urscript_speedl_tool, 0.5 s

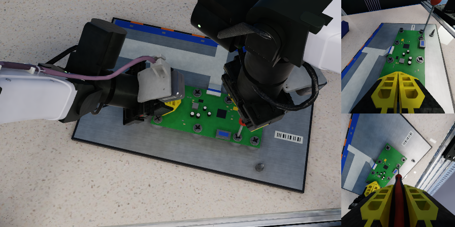R 127 558 229, 3 100 -2, 41 -3 -91, 18. L 19 668 294, 83 55 7, 3 9 -100, 0. Camera 711, 2 93 37, 100 -2 0

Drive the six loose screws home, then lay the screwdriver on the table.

speedl(in_tool([0.008, 0.017, -0.076, 0.29, -0.10, -0.36]), a=5) # right
rq_move(255) # right
speedl(in_tool([0.002, -0.001, 0.000, 0.00, 0.01, 0.01]), a=5) # left
rq_move(255) # left
